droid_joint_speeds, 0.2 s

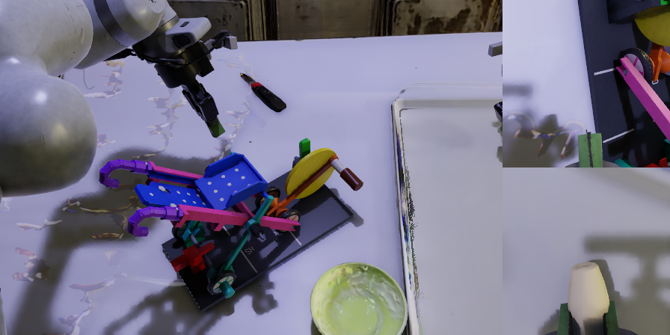R joints -23 51 21 -83 -18 137 -21, 747 -380 44, 12 6 -99, 40 -92 0, 22. L joints 6 42 -7 -79 -20 101 63, 644 204 141, -31 -42 -85, -74 -46 49, 1. Camera -8 13 846, 62 13 -78, 9 -99 -9

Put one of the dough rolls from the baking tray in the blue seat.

[0.05, -0.38, 0.06, -0.32, 0.03, -0.07, 0.41, 0.75, 0.00, 0.00, 0.00, 0.00, 0.00, 0.00, 0.00, 1.00]
